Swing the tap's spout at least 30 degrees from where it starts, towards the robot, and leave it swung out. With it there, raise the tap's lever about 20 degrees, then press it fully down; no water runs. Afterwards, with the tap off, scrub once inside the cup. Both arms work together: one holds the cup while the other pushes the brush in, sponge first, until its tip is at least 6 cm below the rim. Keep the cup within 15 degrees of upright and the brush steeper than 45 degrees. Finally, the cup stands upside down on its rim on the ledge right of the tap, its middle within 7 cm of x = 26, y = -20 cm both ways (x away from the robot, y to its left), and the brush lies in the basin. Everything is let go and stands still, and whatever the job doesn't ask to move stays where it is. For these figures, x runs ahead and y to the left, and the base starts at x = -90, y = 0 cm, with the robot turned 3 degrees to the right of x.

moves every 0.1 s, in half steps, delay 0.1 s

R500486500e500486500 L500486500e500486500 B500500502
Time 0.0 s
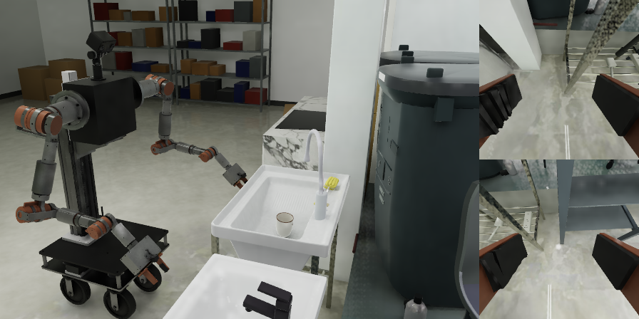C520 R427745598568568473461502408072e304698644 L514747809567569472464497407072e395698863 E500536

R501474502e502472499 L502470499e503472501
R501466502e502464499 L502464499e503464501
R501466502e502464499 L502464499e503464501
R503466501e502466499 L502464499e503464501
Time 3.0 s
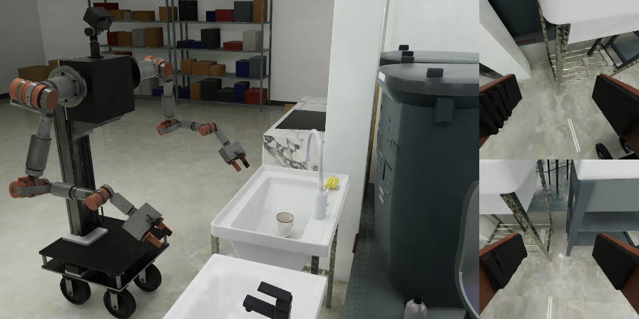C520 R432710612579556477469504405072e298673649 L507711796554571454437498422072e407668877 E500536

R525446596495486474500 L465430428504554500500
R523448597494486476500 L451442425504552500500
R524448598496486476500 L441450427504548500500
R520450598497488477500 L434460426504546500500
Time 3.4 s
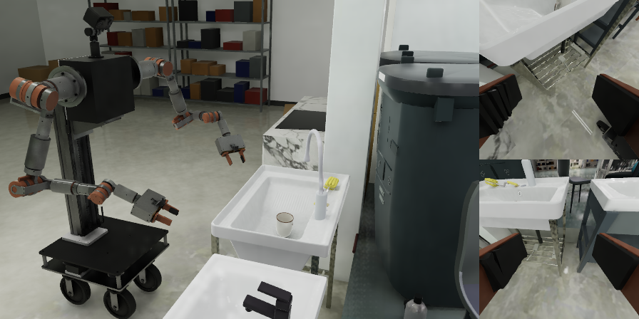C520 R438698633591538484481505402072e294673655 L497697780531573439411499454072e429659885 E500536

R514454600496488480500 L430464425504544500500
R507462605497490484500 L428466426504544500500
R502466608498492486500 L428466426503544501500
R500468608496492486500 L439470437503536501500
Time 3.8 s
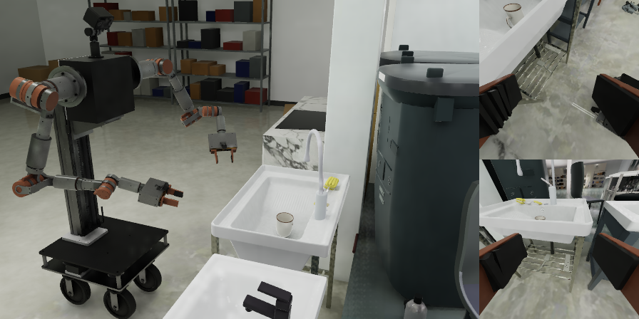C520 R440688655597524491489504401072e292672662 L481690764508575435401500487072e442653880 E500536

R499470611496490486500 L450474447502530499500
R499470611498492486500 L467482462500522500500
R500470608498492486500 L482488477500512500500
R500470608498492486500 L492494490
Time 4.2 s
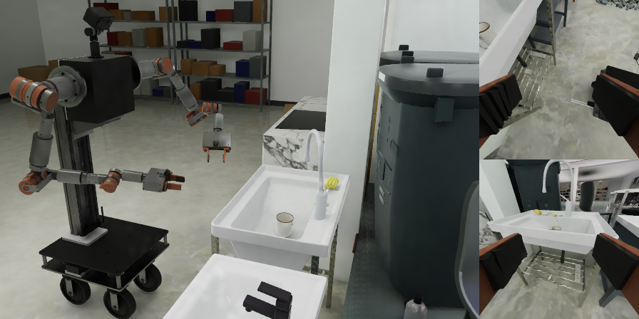C520 R440681679599512496496502400072e290670673 L472685754495576435400500507072e450650872 E500536

R499470607497492488500 L498496496
R500472593498494490500
R501476580500494489500
R499484555500496494500
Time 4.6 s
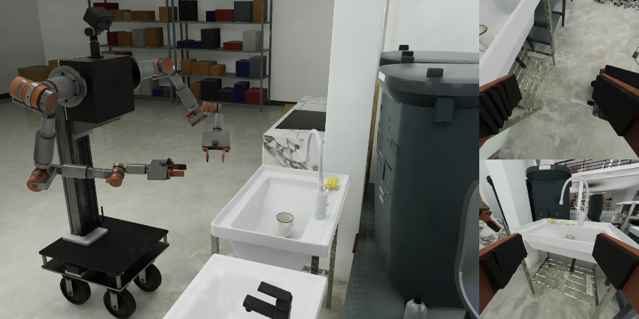C520 R440675700600503501501501400072e291668681 L471685753495576436400500508072e451650871 E500536

R500490530498498496500
R499496513
hold
hold
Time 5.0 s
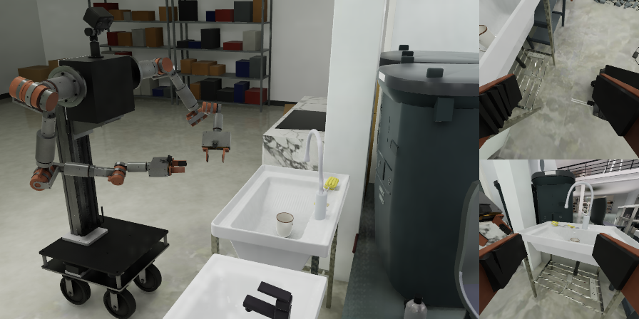C520 R440673706600500503503500400072e292667683 L471685753495576436400500508072e451650871 E500536

hold
B505500499
B510499498
B515499498
B518499497
B519499497
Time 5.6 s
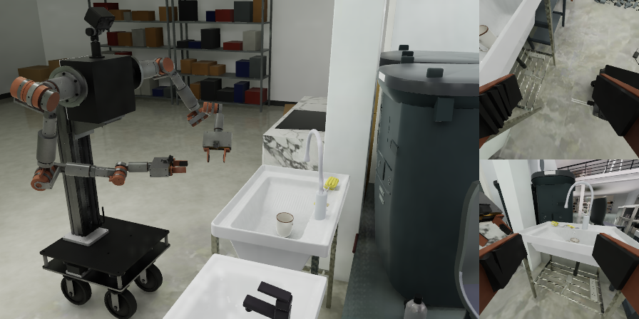C520 R442673705600500503503500400072e294667683 L473685752495576436400500508072e453650870 E500536

B519499497
B519499497
B519498496
B519498497
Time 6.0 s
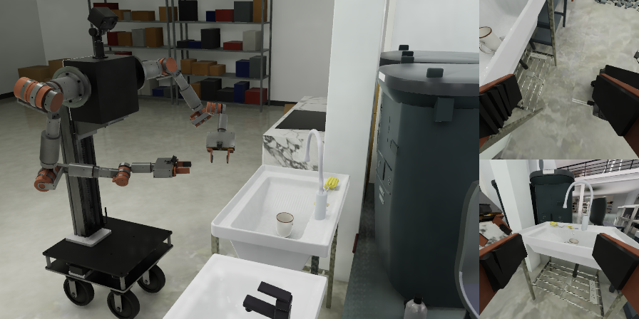C520 R446673703600500502502500400072e298667681 L478685750494576436400500509072e457650868 E500536

B519498497
B519498496
B519498496
B519498496
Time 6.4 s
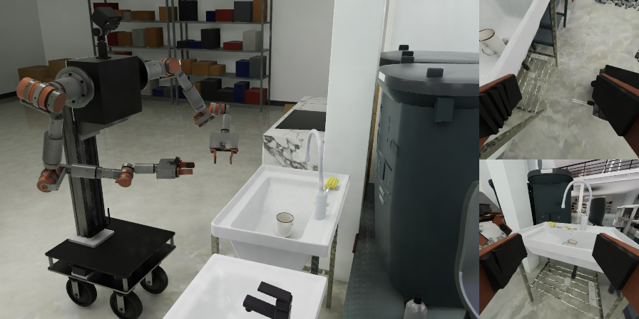C520 R450673700600500502502500400072e302667679 L482685747494576436400500510072e462650865 E500536

B519499496
B519499497
B519499496
B519498496
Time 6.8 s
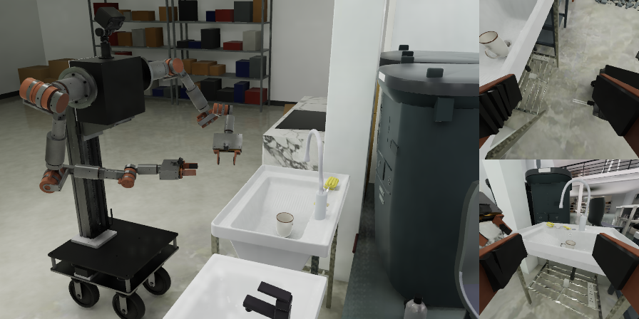C520 R454673697600500501501500400072e306667677 L486685744493576436401500510072e468650862 E500536

B520498497
B520498497
B520498496
B519498496
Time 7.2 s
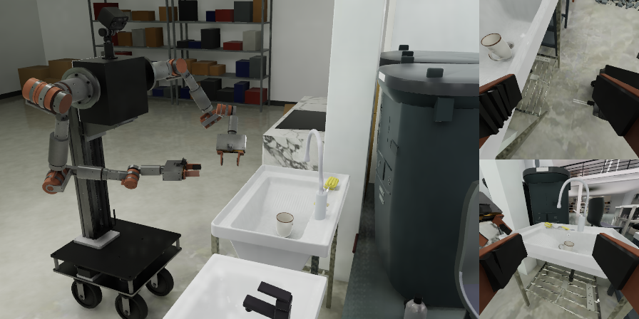C520 R458673694600500500500500400072e309667675 L490685740493576436401500511072e473650859 E500536

B519498496
B519499496
B519499497
B519499497
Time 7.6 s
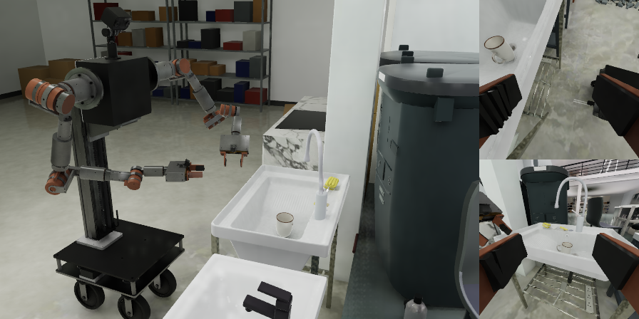C520 R462673691600500500500500400072e313667673 L495685737493576436401500512072e478650855 E500536

B519498497
B519498496
B519498496
B519498496
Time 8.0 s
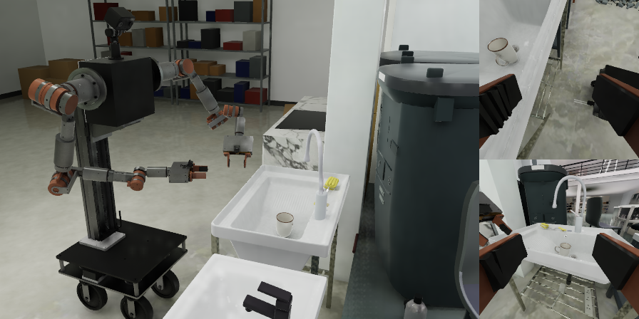C520 R466673688600500499499500400072e317667671 L499685734492576436401500512072e483650852 E500536

B519498496
B520499496
B520499496
B520499497
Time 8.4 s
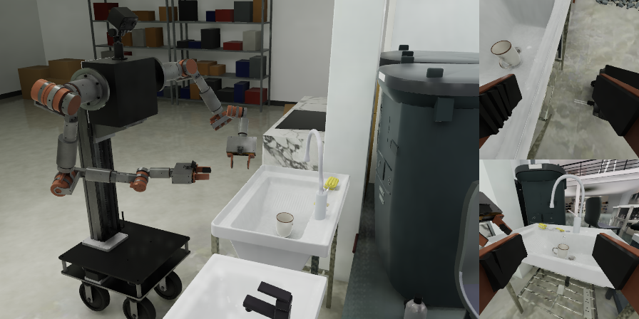C520 R470673685600500498498500400072e321667669 L503685730492576436401500513072e488650849 E500536

B519498497
B519498497
B519498496
B519498496
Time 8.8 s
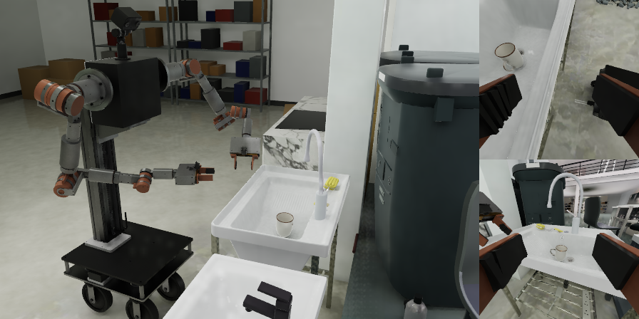C520 R474673682600500498498500400072e325667667 L507685727491576436401500514072e493650846 E500536

B519499496
B519499496
B519499496
B519498496
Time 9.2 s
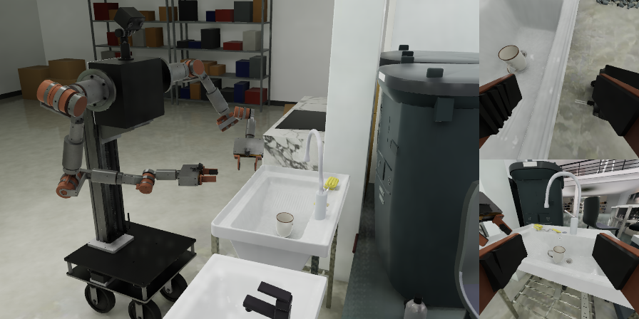C520 R478673679600500497497500400072e328667665 L511685724491576436401500514072e498650843 E500536

B520498496
B520498497
B520498497
B519498496
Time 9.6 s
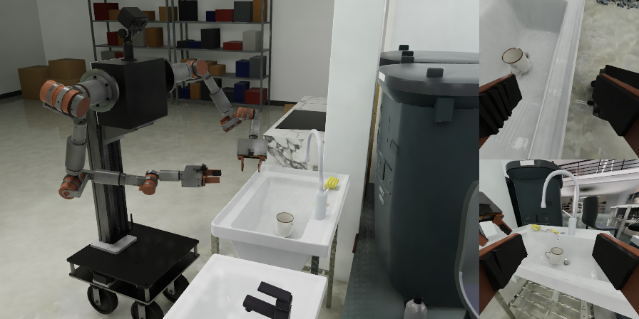C520 R481673675600500496496500400072e332667663 L516685720490576436401500515072e503650839 E500536

B519498496
B519499496
B519499496
B519499497
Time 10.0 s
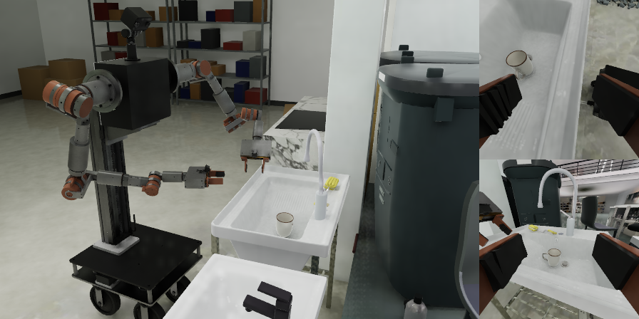C520 R485673672600500496496500400072e336667660 L520685717490576436401500516072e508650836 E500536

B519498497
B519498496
B519498496
B520498496
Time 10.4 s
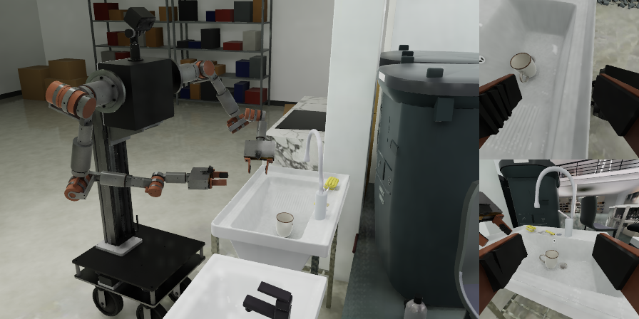C520 R489673669600500495495500400072e339667658 L524685714489576436401500516072e512650833 E500536

B520498496
B520499497
B519499496
B519499496
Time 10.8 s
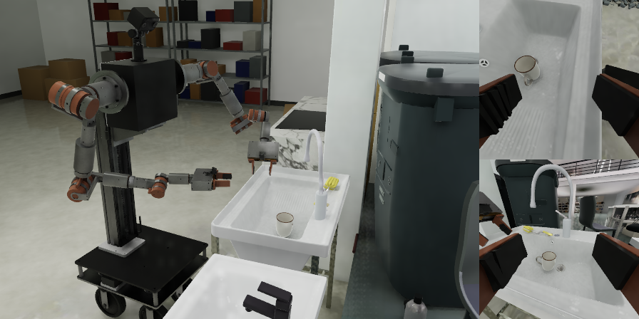C520 R493673666600500494494500400072e343667656 L528685710489576436401500517072e517650829 E500536

B519498496
B519498497
B519498497
B519498496
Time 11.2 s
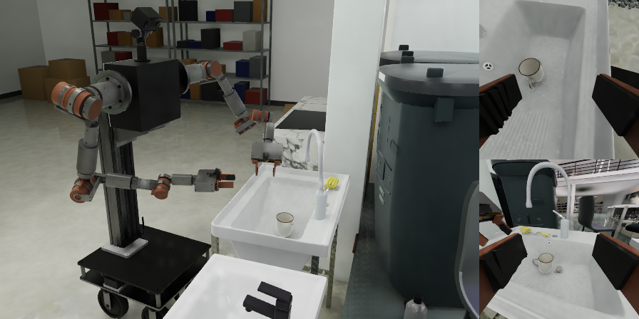C520 R496673663600500494494500400072e347667654 L532685707489576436402500518072e522650826 E500536

B519499496
B519499496
B520499496
B520498496
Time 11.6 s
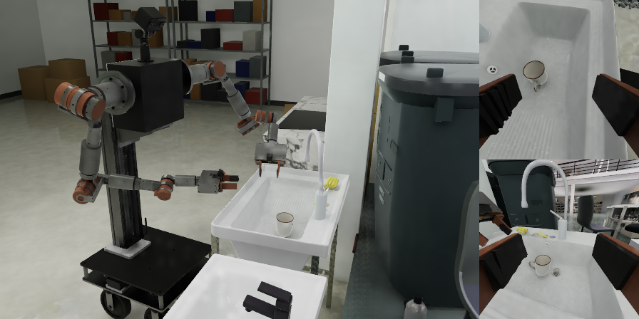C520 R500673659600500493493500400072e350667652 L536685703488576436402500518072e527650822 E500536

B520498497
B519498497
B514499498
B509499498
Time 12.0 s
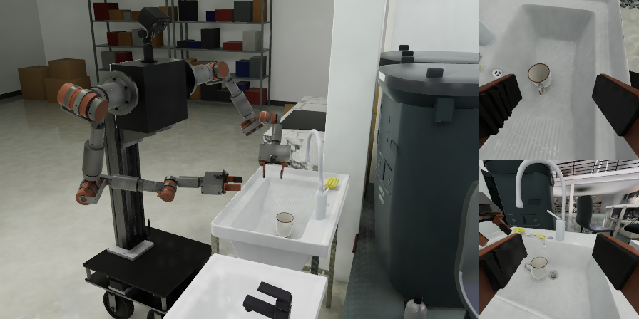C520 R504673656600500492492500400072e354667649 L540685700488576436402500519072e532650819 E500536

hold
hold
hold
hold
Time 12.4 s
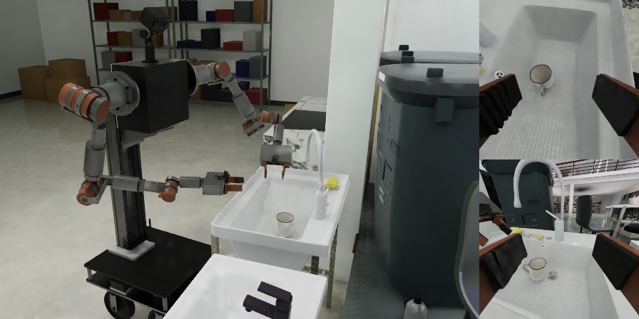C520 R505673655600500492492500400072e355667649 L541685698488576437402500519072e534649817 E500536

hold
L502508495506500499500
L502518487512502498500
L506534469523506496500
L510550456533510493500
L513562438544512489492
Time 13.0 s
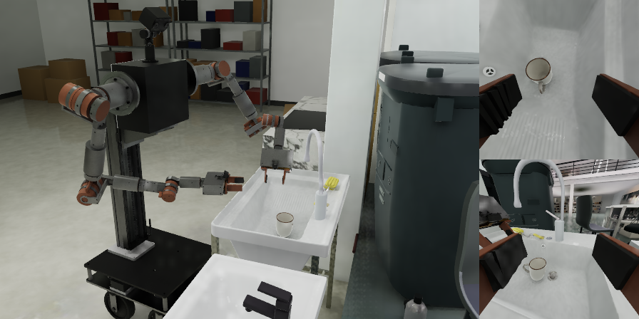C520 R505673655600500492492500400072e355667649 L542692695487585449403499522072e536647805 E500536

L515574428553514489492
L513564436545512491493
L507552443537510493495
L505534460527506494500
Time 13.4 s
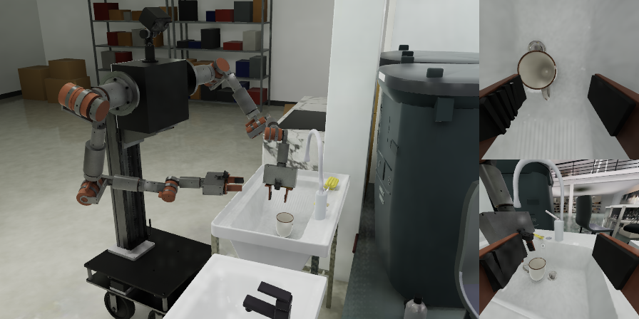C520 R505673655600500492492500400072e355667649 L545708682490598483405496531062e537638772 E500536

L501516474514504497500
L502508487506502499500
L500500496e490502490
hold
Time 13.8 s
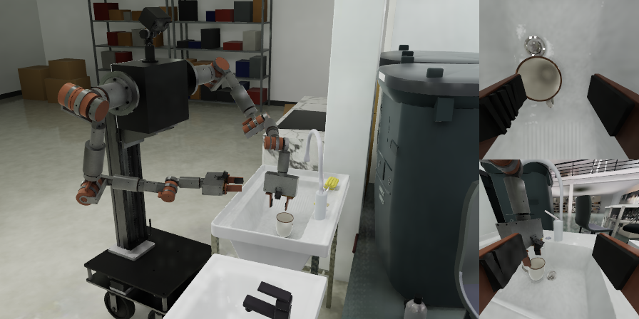C520 R504673654600500491491500400072e355667649 L545712677492600494406495533062e533632757 E500536

hold
hold
hold
L499512503
L498524505499500503500
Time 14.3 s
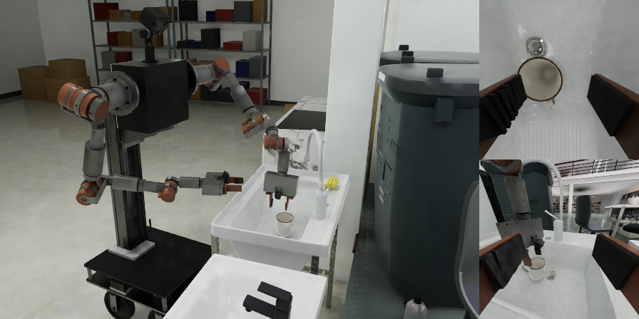C520 R505673654600500491491500400072e355667649 L545712677493600494406495533062e532633757 E500536

L499540510
L501554511500500504500
L499550510502500503493
L497540506501500502493
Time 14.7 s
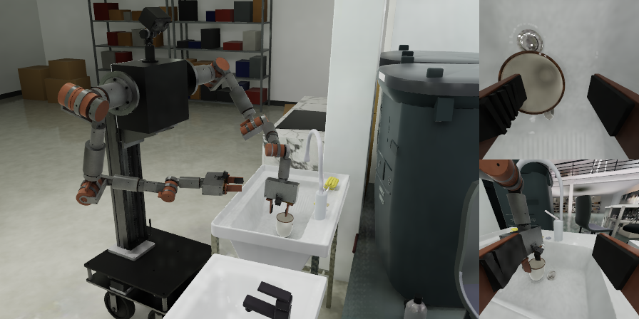C520 R505673654600500491491500400072e355667649 L546721679491599494406493533060e530635757 E500536

L496532505500500500495
L497526504
L499514503500500500460
L499502503500500500460
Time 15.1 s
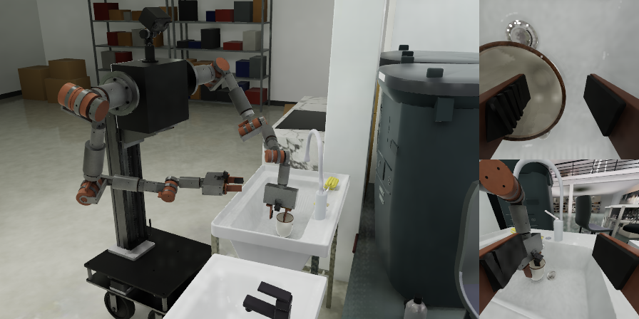C520 R505673654600500491491500400072e355667649 L545728680490599494406493533044e529636756 E500536

L500498500500500500467
L500500500500500500482
L502498499500500500491
L500500500500500500491
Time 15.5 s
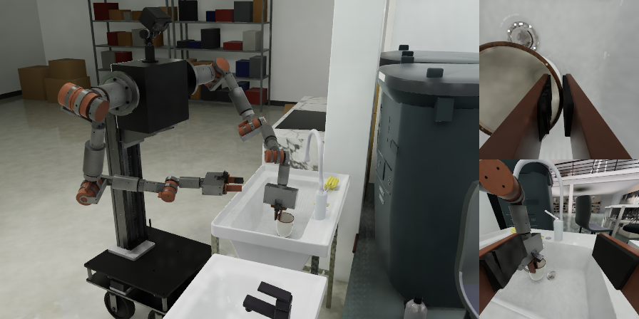C520 R505673654600500491491500400072e355667649 L545728679491599493406493533010e528636756 E500536

L498500501500500500491
hold
hold
hold
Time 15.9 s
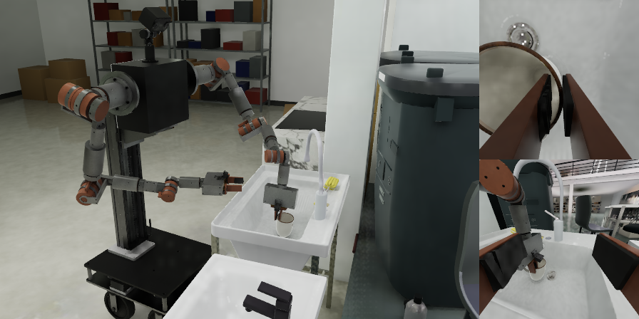C520 R505673654600500491491500400072e355667648 L545727679491599493406493533010e528636756 E500536

hold
R502500512501496497500 L500486500
R503502526501492493500 L500474500
R503504551502484487492 L500454500500490500491
R503508571502480483492 L501438502500480500491
R505508575501478481491 L500432504499460498491
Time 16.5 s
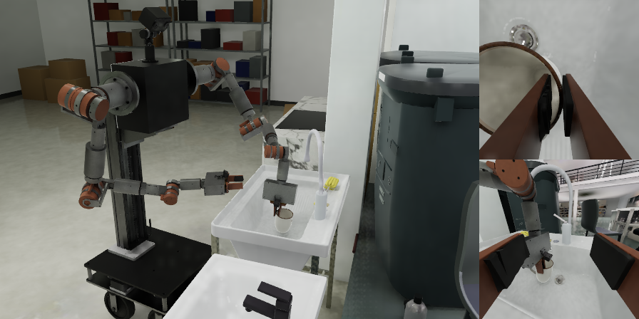C520 R505674663600492500500502400066e358669642 L544721680490599494404492528010e530637758 E500536

R505508575502478483493 L499432510501442497491
R506506577501478481492 L499432510502440499492
R507508578501476481493 L497430506500440500492
R505510575501478481491 L498432508499440498492e485518506
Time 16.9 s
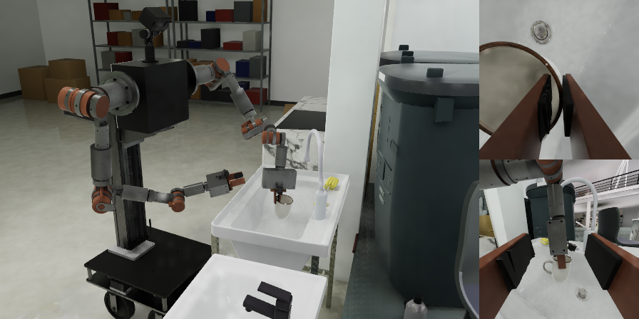C520 R506675680596478516517503401055e369671634 L543706682494599492401493485010e532639763 E500536

R505508575501478481493 L495434512499440498492e479520500
R505504554502484487495 L493440516500440500492
R506500536501490490500 L490442515500440500492
R503502517500494496500 L489448518501440497492
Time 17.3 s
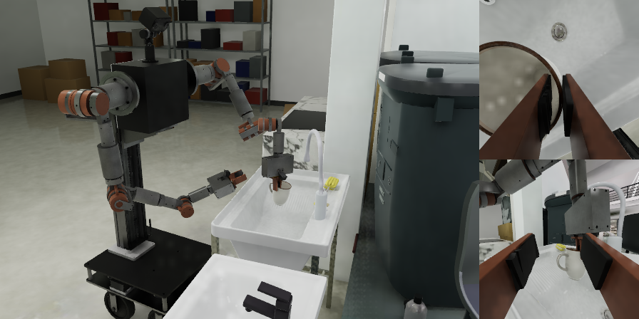C520 R507678693590467529531501405045e381670632 L543692685500600491419494441009e529642764 E500536

R502502503 L488452523502440499492
L485454522500440500492
L487454521499440498492
L486456524499440498492
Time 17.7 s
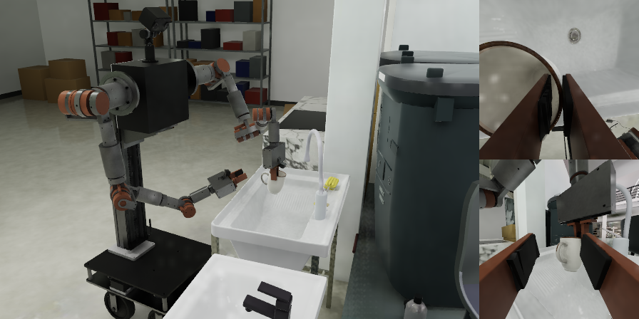C520 R507677695589466531533500405045e384670633 L541682691505600494456497410009e523645761 E500536

L486456524500440500492
L487460521502448499492
L488464516499454498492e499494489
Re509498492 L492476511499468498492e514490501
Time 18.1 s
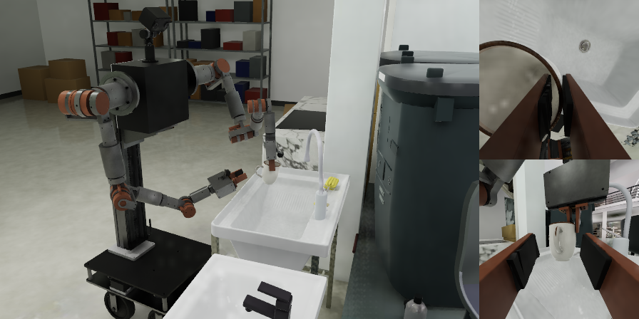C520 R507677695589466531533500405045e384670633 L538673695507600497498497400009e517646757 E500536

Re509498491 L498486508500482500492
L500492504500492500492
hold
hold
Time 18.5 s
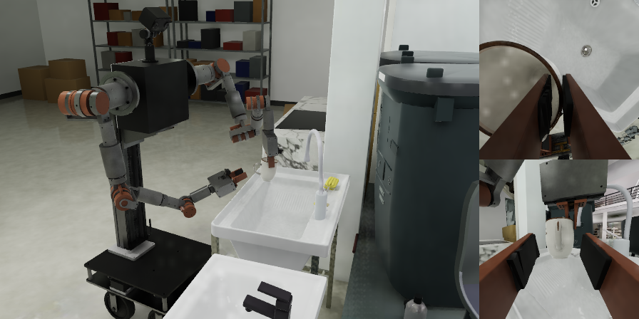C520 R507677695589465531533500406045e385670632 L537670697508600499510498401009e519645757 E500536

hold
hold
hold
hold
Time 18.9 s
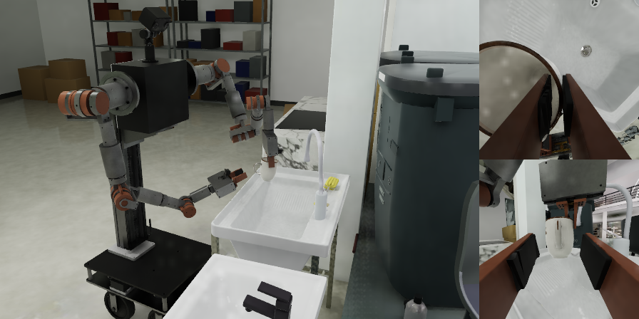C520 R507677695589465531533501406045e385670632 L538670697508600499510498401009e519645757 E500536

R512496505500502500500
R524494510499504498500
R544486517498506497500
R561482523496506497500
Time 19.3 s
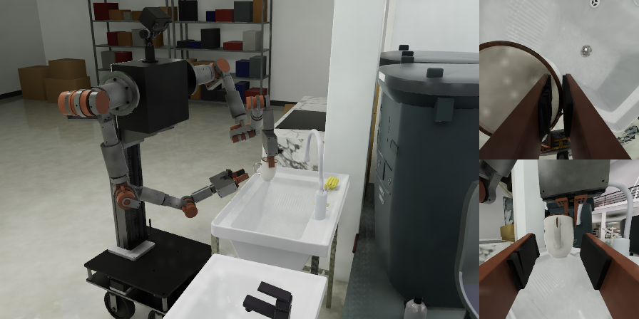C520 R510677696589465529531500405045e388668634 L538670697508600499510498401009e519645757 E500536

R555478520499504498491
R545478514500502500491
R535484513500500500491
R526486510500500500492
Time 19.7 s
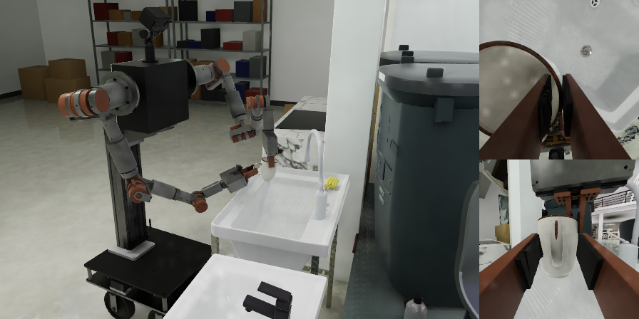C520 R521673700590465527528498404035e398664640 L538670697508600499510498401009e519645757 E500536

R514492504500500500467
R503498501500500500469e510496494
R500500500500500500488
R500498500502498499488
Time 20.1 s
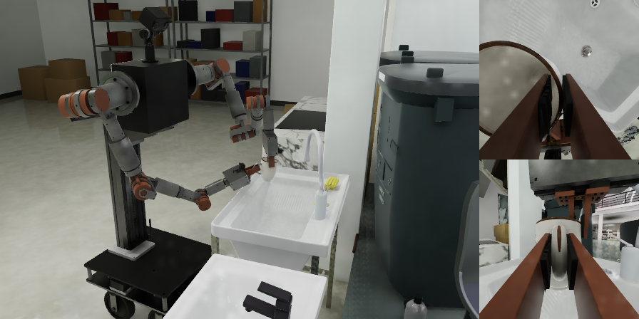C520 R524672701590465527528497404012e401663641 L538670697508600499511498401009e519645757 E500536

R502500499502500499488
hold
hold
hold
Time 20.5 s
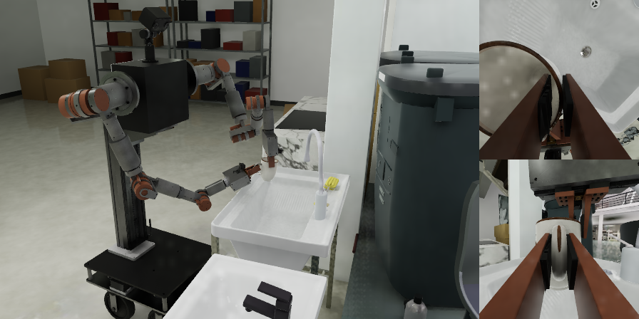C520 R524672701589464527528497404012e402663641 L538670697508600499511498401009e519645757 E500536

hold
L499500498500500500537
L499498498500500500537
L500498500500500500521
hold
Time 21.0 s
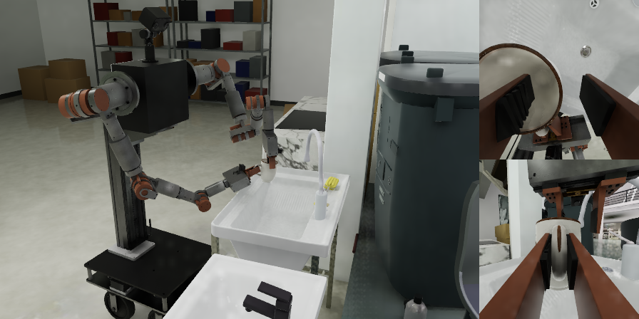C520 R524673701590465527529499404012e402663641 L538670697508600499510498401046e519645757 E500536

hold
hold
L500486500
L500472500
L503450501497502499500
